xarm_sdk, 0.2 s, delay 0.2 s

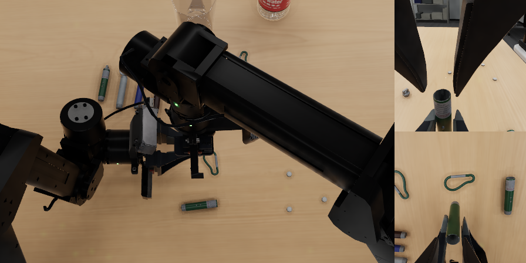R 266 36 117, 0 0 -100, -100 0 0, 17. L 264 41 74, 0 -100 -9, -100 0 0, 12. Camera 0 2 864, 35 4 -94, -2 -100 -5
right.set_servo_cartesian([266.1, 36.0, 116.9, 179.9, 0.0, -90.1])
right.set_gripper_position(165)
left.set_servo_cartesian([264.2, 41.3, 74.4, 178.4, -84.9, -88.6])
left.set_gripper_position(120)

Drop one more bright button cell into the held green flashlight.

right.set_servo_cartesian([260.2, 11.7, 123.4, 179.5, -0.4, -89.9])
right.set_gripper_position(166)
left.set_gripper_position(0)
